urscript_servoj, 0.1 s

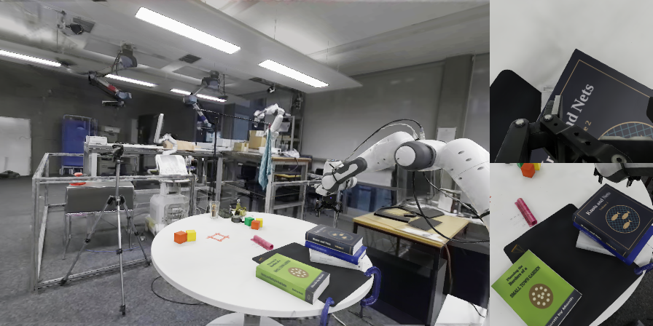R joints -16 42 -7 -82 -7 134 -144, 704 -310 177, 11 -22 -97, -80 -60 5, 87. Camera 68 939 549, 73 -67 -7, -67 -74 8
servoj([-0.2865, 0.7310, -0.1150, -1.4389, -0.1175, 2.3337, -2.5194])
rq_move(1)

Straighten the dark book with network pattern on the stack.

servoj([-0.3823, 0.9772, -0.0506, -1.0544, -0.0526, 2.1797, -2.6681])
rq_move(0)
